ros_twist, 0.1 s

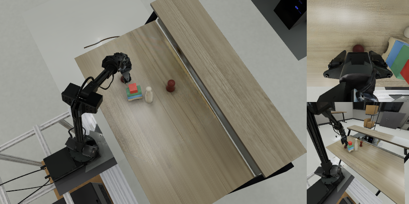R 265 203 50, 1 0 -100, -1 -100 0, 49. Camera 150 -235 1105, 15 25 -96, 87 -49 1

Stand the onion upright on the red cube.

twist: {linear: {x: -0.006, y: 0.001, z: -0.080}, angular: {x: -0.01, y: -0.01, z: 0.08}}
gripper: {position: 0.050}
